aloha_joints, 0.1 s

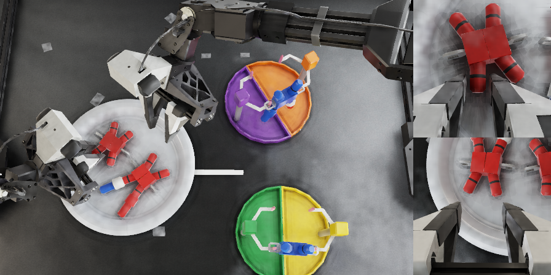R joints -21 37 -17 42 71 -79, 58 78 102, -57 29 -77, 66 72 -22, 36. L joints -19 3 71 99 34 -154, 41 208 17, 43 -49 -76, -75 -66 0, 20. Camera -160 2 802, 28 0 -96, 0 -100 0
[-0.327, 0.050, 1.240, 1.732, 0.602, -2.688, 0.31, -0.364, 0.644, -0.301, 0.732, 1.232, -1.373, 0.56]

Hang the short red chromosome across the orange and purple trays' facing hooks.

[-0.327, 0.050, 1.240, 1.732, 0.602, -2.688, 0.30, -0.348, 0.673, -0.276, 0.780, 1.163, -1.527, 0.57]
